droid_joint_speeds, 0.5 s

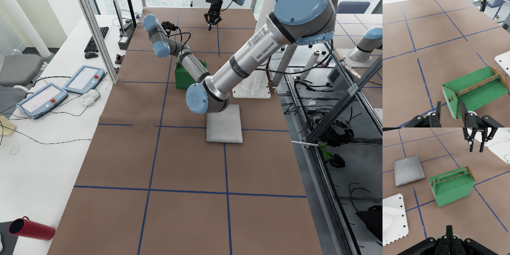R joints 30 -95 143 -64 105 14, 301 -228 301, 23 48 -85, 90 -44 0, 0. L joints -51 -143 -79 -109 -150 43, 542 11 270, -23 -47 -85, -91 42 2, 40. Camera 378 1109 1013, 2 -58 -82, -100 -4 -1

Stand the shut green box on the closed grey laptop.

[0.00, 0.00, 0.00, 0.00, 0.00, 0.00, 1.00, 0.11, -0.04, -0.11, 0.26, 0.23, -0.65, 0.54]
